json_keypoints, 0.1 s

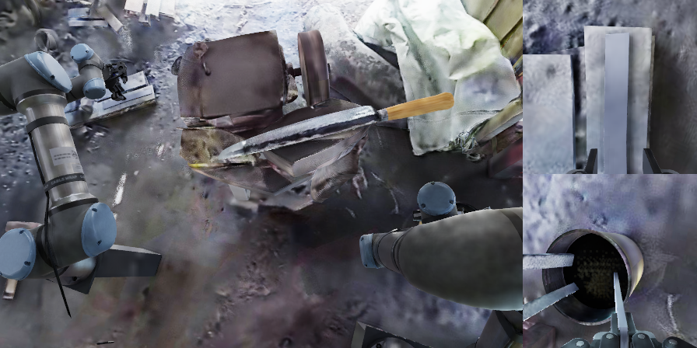R 419 -518 301, 8 -30 -95, -26 92 -31, 8. L 649 782 61, -2 1 -100, -84 -54 0, 42. Camera 162 -217 1431, 21 21 -96, 30 -95 -14
{"right": {"points": [409.7, -482.2, 415.3, 422.6, -530.8, 305.4, 415.2, -505.0, 296.8]}, "left": {"points": [650.5, 780.0, 181.3, 622.7, 765.1, 61.5, 674.8, 798.5, 61.2]}}

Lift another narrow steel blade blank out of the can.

{"right": {"points": [391.4, -478.7, 504.2, 412.2, -520.9, 393.4, 407.6, -502.2, 387.2]}, "left": {"points": [650.5, 780.0, 181.3, 622.7, 765.1, 61.5, 674.7, 798.5, 61.2]}}
